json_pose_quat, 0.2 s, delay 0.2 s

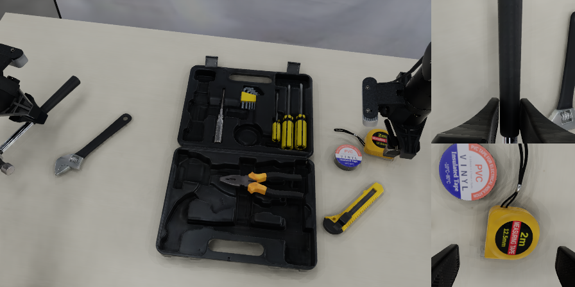R 472 -255 67, 11 3 -99, 99 1 11, 79. L 401 421 68, 25 -33 -91, -36 -90 23, 17. Camera -7 -2 715, 52 9 -85, 17 -99 0
{"right": {"position": [0.472, -0.255, 0.067], "rotation": [0.031, 0.703, 0.709, 0.050], "gripper": 0.079}, "left": {"position": [0.401, 0.421, 0.068], "rotation": [0.147, 0.963, -0.164, 0.153], "gripper": 0.017}}

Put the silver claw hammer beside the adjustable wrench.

{"right": {"position": [0.482, -0.260, 0.081], "rotation": [0.048, 0.693, 0.717, 0.056], "gripper": 0.080}, "left": {"position": [0.384, 0.426, 0.029], "rotation": [0.159, 0.969, -0.149, 0.114], "gripper": 0.000}}
